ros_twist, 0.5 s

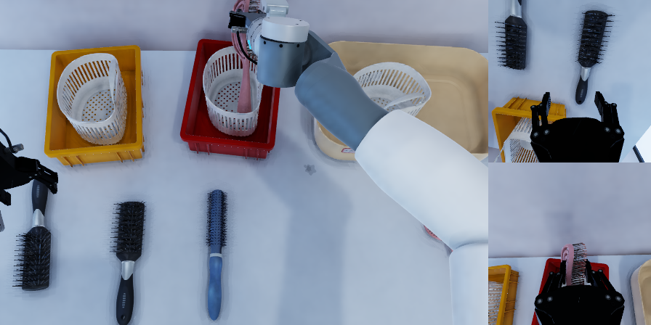R 746 -20 205, 78 15 -60, 8 -99 -14, 30. L 432 342 125, -8 -11 -99, -25 96 -8, 72. Camera 148 -2 852, 43 -1 -90, 1 -100 2

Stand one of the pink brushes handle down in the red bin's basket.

right_twist: {linear: {x: -0.007, y: -0.003, z: -0.036}, angular: {x: 0.00, y: 0.00, z: 0.00}}
right_gripper: {position: 0.000}
left_twist: {linear: {x: -0.002, y: 0.033, z: -0.004}, angular: {x: 0.15, y: -0.10, z: -0.11}}
left_gripper: {position: 0.072}
